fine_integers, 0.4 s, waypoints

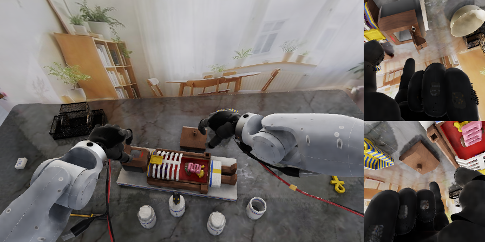R 511 -95 148, -12 53 -84, -99 -16 4, 37, tips -20 -127 218, -6 -167 203, -6 -114 116, 1 -118 100, 4 -112 83. L 460 157 160, 8 -41 -91, 98 18 0, 43, tips -25 141 199, -14 188 192, -14 134 98, -5 130 90, 3 129 80. Camera 93 -19 711, 66 1 -75, -1 -100 -2
51148,-9506,14791,-20665,17742,6468,3722,-2017,-12672,21764,-568,-16673,20274,-594,-11440,11591,106,-11771,9982,394,-11245,8295,45956,15717,16048,17766,21404,-3880,4277,-2541,14146,19895,-1352,18841,19164,-1356,13419,9806,-489,12959,9040,306,12854,8012

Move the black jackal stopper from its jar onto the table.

39459,-5237,14393,-24225,14063,6660,4509,-2263,-12427,21834,-761,-16975,20422,-586,-11439,11600,105,-11772,9981,390,-11248,8290,45954,15709,16038,17763,21419,-3867,4233,-2565,14108,19913,-1366,18860,19169,-1353,13418,9810,-490,12960,9039,306,12854,8012
